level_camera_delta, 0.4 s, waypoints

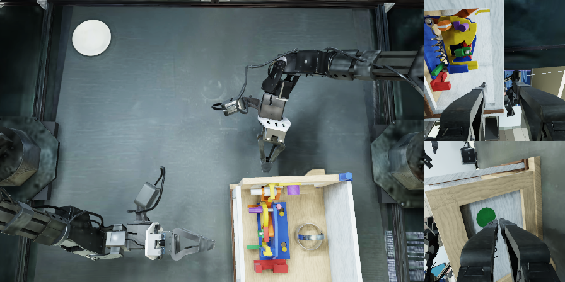R 114 754 98, -19 47 -86, 13 88 45, 0. L -5 701 -54, 100 -4 3, -4 -100 1, 31. Camera 857, 0 98 20, 100 0 0

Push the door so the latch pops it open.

R499495503501501502500 L500500500500500500501
